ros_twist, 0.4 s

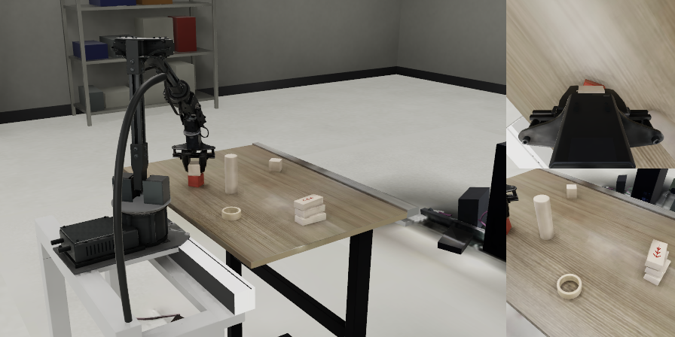R 227 200 47, 16 20 -97, 78 -63 0, 28. Camera -418 -984 491, 54 78 -32, 82 -57 0

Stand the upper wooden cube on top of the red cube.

twist: {linear: {x: -0.001, y: 0.000, z: -0.001}, angular: {x: 0.02, y: 0.00, z: 0.02}}
gripper: {position: 0.056}
